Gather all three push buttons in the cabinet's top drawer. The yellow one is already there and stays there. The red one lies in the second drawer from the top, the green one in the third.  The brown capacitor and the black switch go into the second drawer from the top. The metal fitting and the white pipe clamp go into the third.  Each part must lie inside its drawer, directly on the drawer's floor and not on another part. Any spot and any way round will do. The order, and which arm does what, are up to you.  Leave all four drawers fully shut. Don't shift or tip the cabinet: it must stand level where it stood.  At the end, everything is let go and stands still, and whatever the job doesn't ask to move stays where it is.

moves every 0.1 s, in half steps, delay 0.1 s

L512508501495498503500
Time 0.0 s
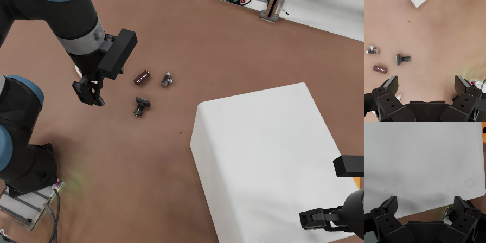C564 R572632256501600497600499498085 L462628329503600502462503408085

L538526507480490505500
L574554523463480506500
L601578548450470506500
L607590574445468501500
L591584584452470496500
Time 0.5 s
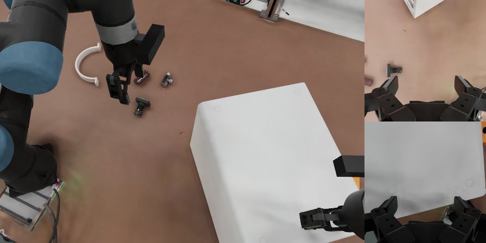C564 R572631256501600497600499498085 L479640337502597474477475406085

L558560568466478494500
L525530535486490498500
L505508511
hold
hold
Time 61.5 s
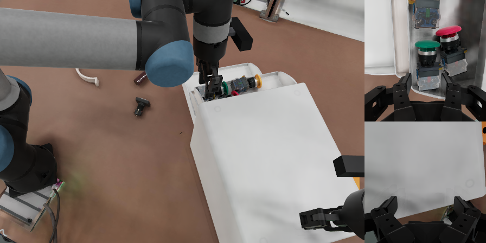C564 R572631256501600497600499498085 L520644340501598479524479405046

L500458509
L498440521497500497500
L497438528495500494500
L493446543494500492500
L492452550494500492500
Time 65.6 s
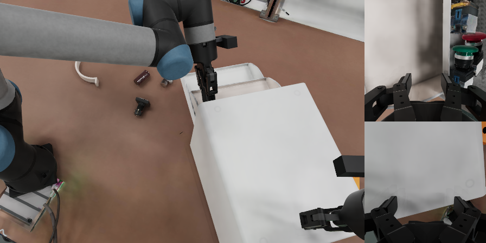C564 R572631256501600497600499498085 L523655334517572433518431430046

L504504480488500497500
L503500488493500499500
L503500492
L503500492
L502500490
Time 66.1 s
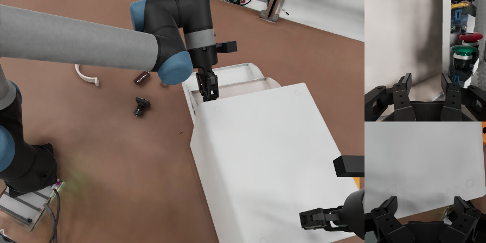C564 R572631256501600497600499498085 L524656331518567428516425435046

L502500490
L498486510
L494472529
L482452557509494505500
L473440572518486510500
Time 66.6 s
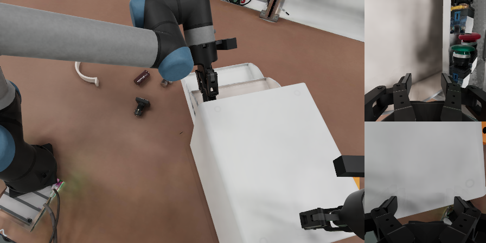C564 R572631256501600497600499498085 L523654333518567428517426435046

L458432576524480513500
L447432571524480513500
L446440556521484512500
L453446546518486510500
L474466525511492504500
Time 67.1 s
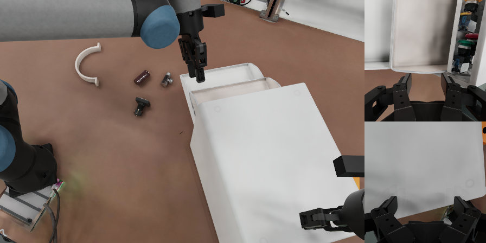C564 R572631256501600497600499498085 L512640349518581444535441427046

L488480512504496500500
L499492503
L501494502
L501494502
L501494502
L501494502
hold
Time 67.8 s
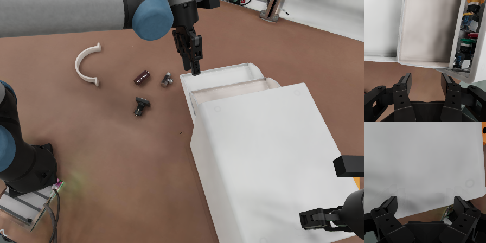C564 R572631256501600497600499498085 L511638350519582445536443426046

hold
hold
hold
L493516510503498503500
L473560537513490509500
L444620574525480517500
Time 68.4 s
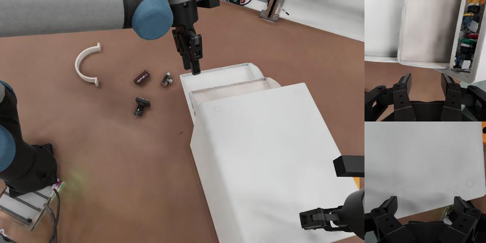C564 R572631256501600497600499498085 L509641352519583448538445426046

L410668605536472525500
L380690623543464531500
L355690626547460531500
L343674618546460529500
L345644600543464526500
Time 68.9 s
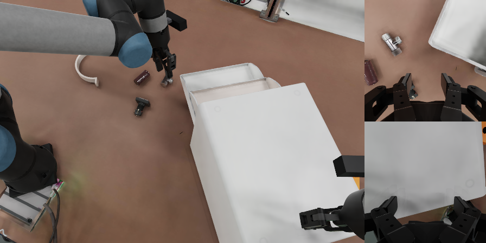C564 R572631256501600497600499498085 L482680379509598483566481428046

L368606576534470522500
L411564545524480513500
L456530520510490507500
L486512504
L496506500
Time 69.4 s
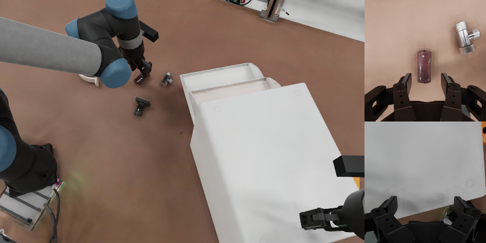C564 R572631256501600497600499498085 L464694389501600500577499437046

L497506499
L497506499
L499504498
hold
hold
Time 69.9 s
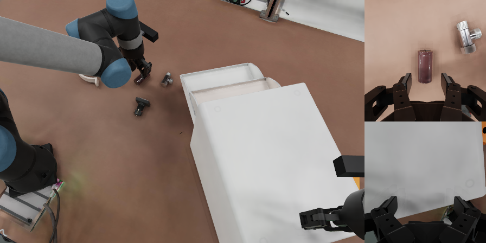C564 R572631256501600497600499498085 L464694389500600500578500437046

hold
L502508504
L503514507
L504520509
L505520511500498500500
L504524509
L504528509
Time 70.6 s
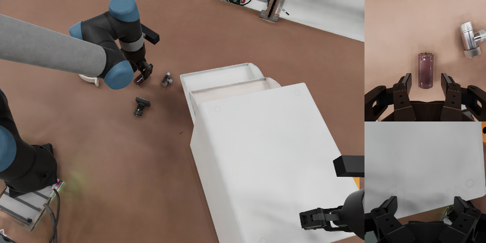C564 R572631256501600497600499498085 L465698390500600500578500437046

L503522505
L502522504
L498526501
L498530501
L498518501500500500460
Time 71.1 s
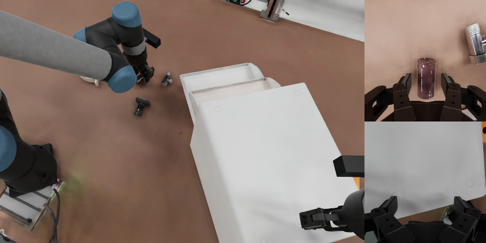C564 R572631256501600497600499498085 L465705391500600500578500437046

L501506502500500500460
L498498501500500500460
L498496501500500500470
L498494501500500500472
L501490502500500500472
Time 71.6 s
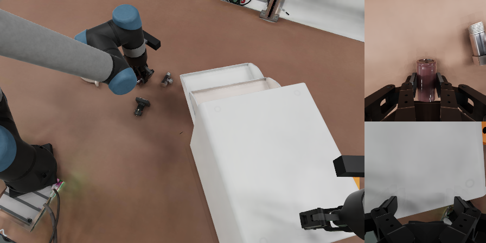C564 R572631256501600497600499498085 L465706391500600500578500437028

L501460502499500498472
L501430502498502496490
L508394498488510488490
L513378494478518481490
L531388481475522479490
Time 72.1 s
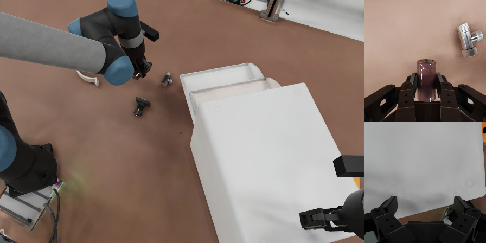C564 R572631256501600497600499498085 L465693390503600495576494435028

L543410469478520481490
L533452476489510490490
L516476491496504495490
L503494501
L504494500
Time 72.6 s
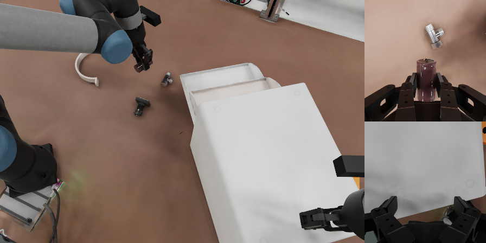C564 R572631256501600497600499498085 L471680386511598482568480429028

L502494499
L502494499
L502496499
hold
hold
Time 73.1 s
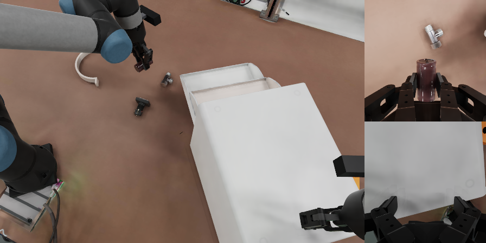C564 R572631256501600497600499498085 L471679386511598483568480429028

L537480485499502498490
L624434443497504493490
L720376375492508488490
L667404395492506493490
L668390359490508493490
L654386337489510494490
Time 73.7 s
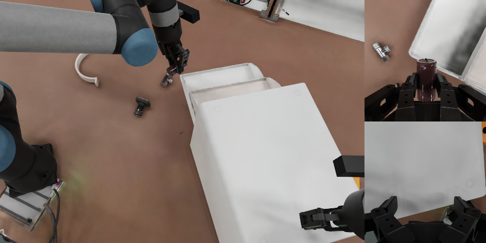C564 R572631256501600497600499498085 L501661369516596478563473427028

L633402358491508495490
L567446410493504499490
L522484470
L518490476
L500506500
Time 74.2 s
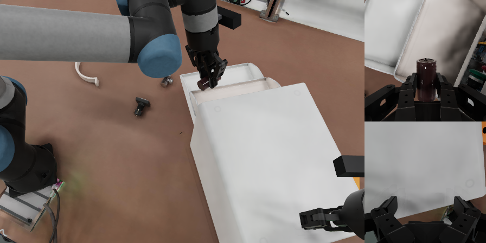C564 R572631256501600497600499498085 L522645346518594472559467426028

L500506500
L498506501
L498504501
L500504500
hold
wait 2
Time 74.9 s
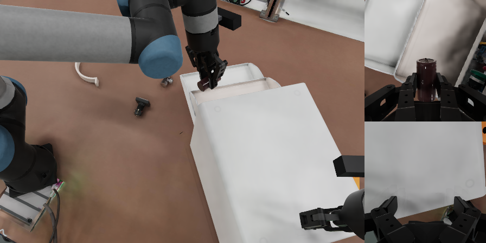C564 R572631256501600497600499498085 L522646346517594472559467426028

hold
L501512497
L504522494
L505532491
L504522494
L504522494
L506524493
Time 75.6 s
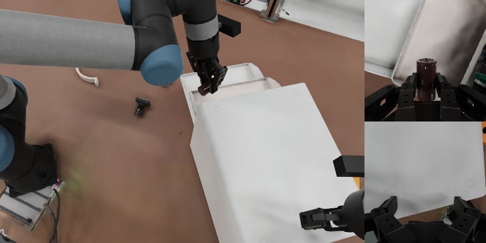C564 R572631256501600497600499498085 L523650344518594472559467427028

L507532490
L505524491
L503524492
L505526491
L505532491
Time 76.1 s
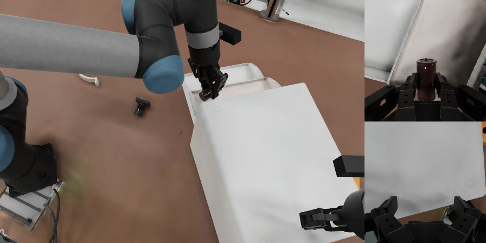C564 R572631256501600497600499498085 L524656343518594472559467427028

L505524491
L503524492
L505526491
L504534489
L503524492
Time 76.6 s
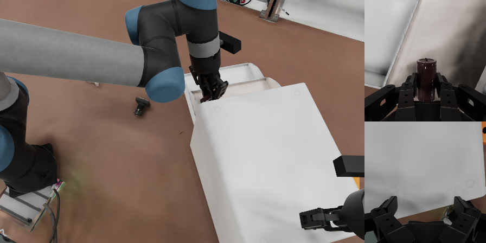C564 R572631256501600497600499498085 L525661341518594472559467427028

L502516495
L503510497
L503508497500500500518
L501504497500500500518
L499502498500500500518
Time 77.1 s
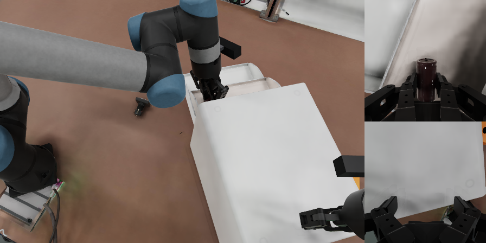C564 R572631256501600497600499498085 L525664340518594472559467427033

L499500498500500500513
L494474507
L490446516
L471428522504492505500
L454428524509482509500
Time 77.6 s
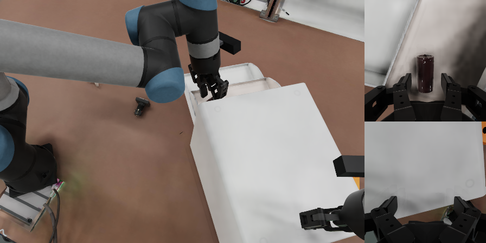C564 R572631256501600497600499498085 L524659342517595472560468427046

L427426527513472514500
L410422528515468513500
L411430526514472511500
L420438522512474512500
L455464512508486507500
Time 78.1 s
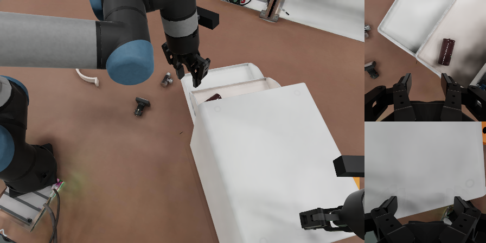C564 R572631256501600497600499498085 L507644347512598485577481438046

L478482506503494503500
hold
hold
hold
hold
hold
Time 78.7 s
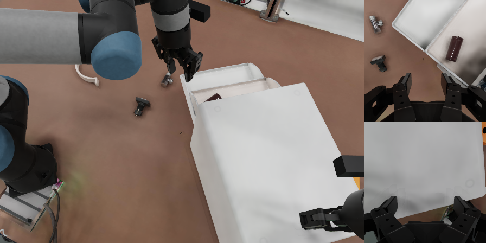C564 R572631256501600497600499498085 L503641348510599488579485441046

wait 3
L494518505500498500500
L479564516502492504500
L452622529506484508500
L421672539509478511500
L390694539512476512500
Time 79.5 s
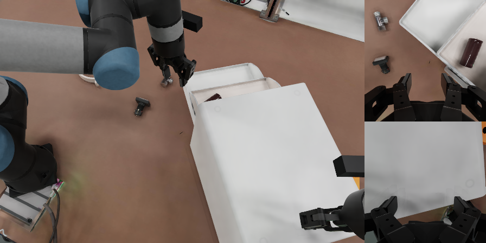C564 R572631256501600497600499498085 L495658353507599491584489447046

L369692536512476512500
L361668529512476512500
L375632520509480509500
L415582511505486506500
L460536505502494504500
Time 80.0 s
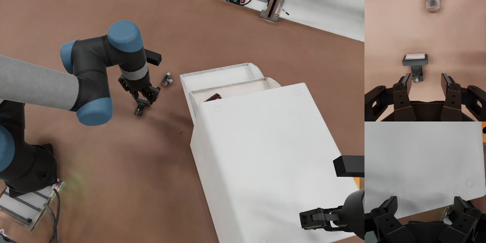C564 R572631256501600497600499498085 L469691358501600499592499461046

L492510502
hold
hold
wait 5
L500512500
L500524500
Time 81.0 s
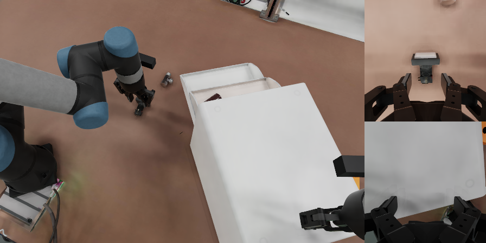C564 R572631256501600497600499498085 L466695358500600500593500462046

L500526500
L498526501
L497528499
L496530500
L496530500
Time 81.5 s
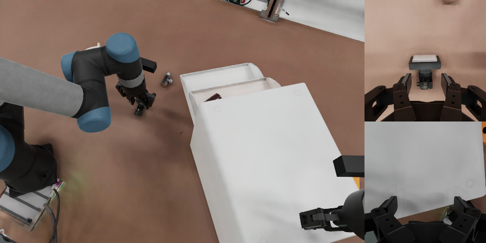C564 R572631256501600497600499498085 L466701359500600500593500462046

L496530500
L496528500
L496516500500500500460
L496506500500500500460
L496500500500500500460
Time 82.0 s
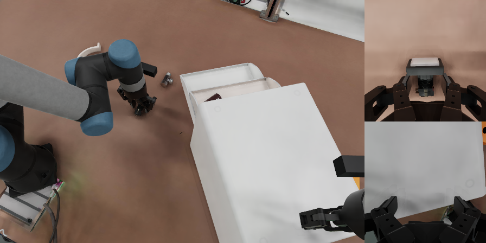C564 R572631256501600497600499498085 L466705359500600500593500462038

L497498499500500500470
L497494499500500500477
L497492499500500500477
L497464499500500500477
L500434500
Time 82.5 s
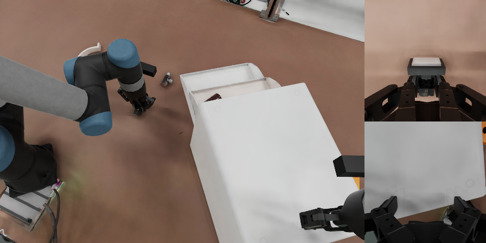C564 R572631256501600497600499498085 L466704358500600500593500462023

L503396501500498500490
L503378501501496502490
L516372497
L531376495500496500490
L566396490500494500490
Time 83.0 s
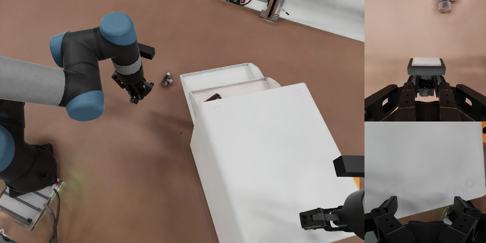C564 R572631256501600497600499498085 L468678358499600500593501464023

L588410486498494501490
L606422482499496503490
L606422482499496503490
L606424482
L606424482500494500490
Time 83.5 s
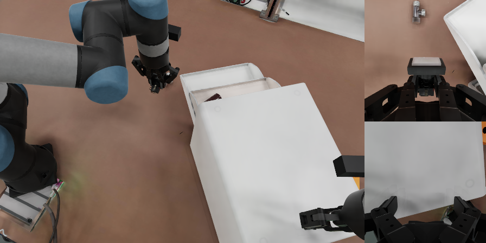C564 R572631256501600497600499498085 L488661356497600499595502468023

L605426480
L607426479499494503490
L595434483
L585440483499496503490
L548466489
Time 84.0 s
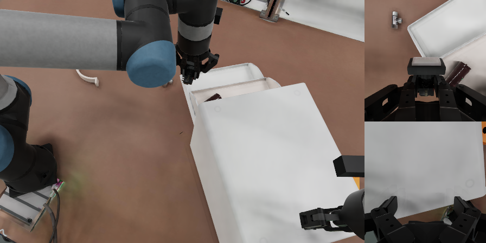C564 R572631256501600497600499498085 L511644352496600499596503472023

L521486493
hold
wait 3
L520510495
L567534491
L622566483
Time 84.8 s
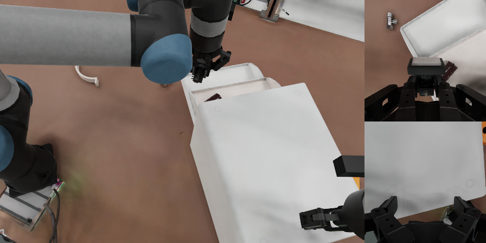C564 R572631256501600497600499498085 L519643351496600499596504472023

L654594476
L646600473
L605576478
L550536488
L514508496
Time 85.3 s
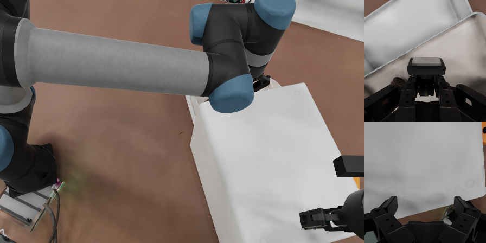C564 R572631256501600497600499498085 L545661346496600499596504472023

hold
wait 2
L502512499
L502524499
L500530500
L499522498
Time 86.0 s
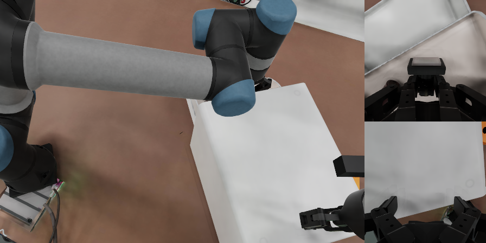C564 R572631256501600497600499498085 L546664346496600499596503472023

L497516499
L497510499500500500518
L498506501500500500518
L498504501500500500518
L498502501501500502511
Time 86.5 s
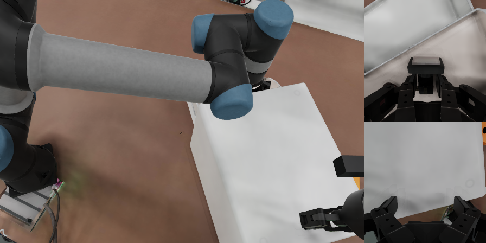C564 R572631256501600497600499498085 L546666346496600499596503472035

L500476500
L501450502
L500434513497508499500
L496436524496516495500
L488434556495526494500
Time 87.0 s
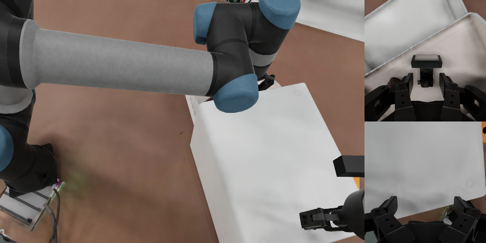C564 R572631256501600497600499498085 L546658347496600499595504470041

L480430577494530492500
L479434584494528492500
L481440575494526492500
L490464544497514495500
L495480522499506498500
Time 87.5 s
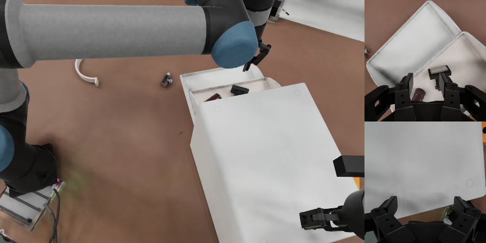C564 R572631256501600497600499498085 L542645363501600494586497449041

L499492503
L499492503
L499496503
L499496503
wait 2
L499500503500502500500
L500508504499510498500
L499520507497518497500
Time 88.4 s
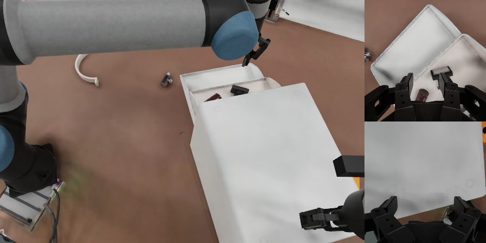C564 R572631256501600497600499498085 L542644363501600494586497449041

L500534509492528497500
L499546512489536496500
L498556514489542494500
L497562517490546492500
L497564517490548492500
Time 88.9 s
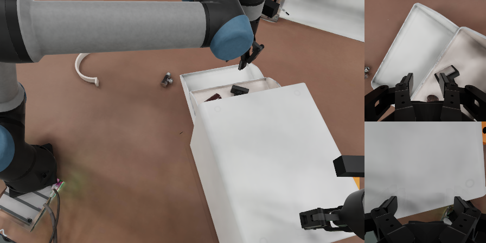C564 R572631256501600497600499498085 L542651366503599488570489429041

L495564518489548490500
L494562516489546490500
L493560514491544489500
L492554512493540490500
L492548510493534490500
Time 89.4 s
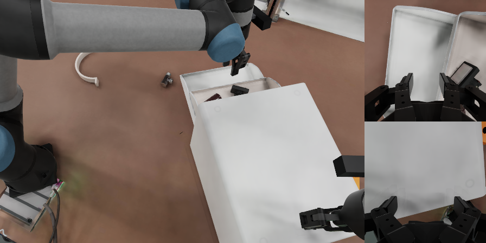C564 R572631256501600497600499498085 L541663370505598479538479410041

L493538508494524492500
L495528504496516495500
L498516501497506499500
L499512498
L499508498
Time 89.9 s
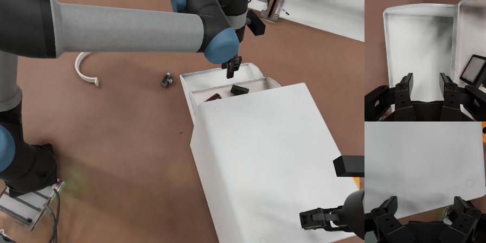C564 R572631256501600497600499498085 L540668371507597475523474406041

L499508498
L499508498
L499506498
L500504500
hold
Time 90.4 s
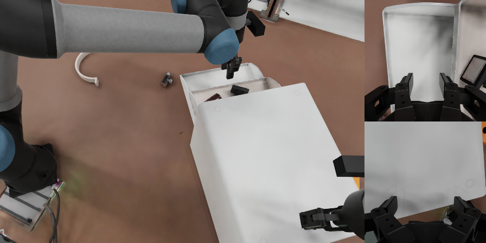C564 R572631256501600497600499498085 L540669371506597475523474406041

hold
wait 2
L503500488497500499500
L504502476496500500500
L507502468493500499500
L508500465493500499500
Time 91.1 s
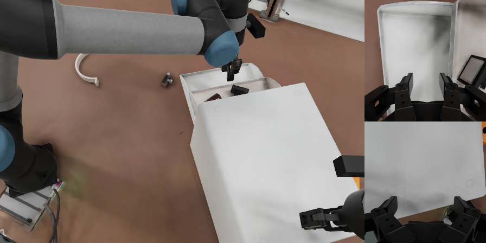C564 R572631256501600497600499498085 L540670369507596473524472407041

L507500472
L507500472495500498500
L508498470495502498500
L509500463492502497500
L509500463492500497500
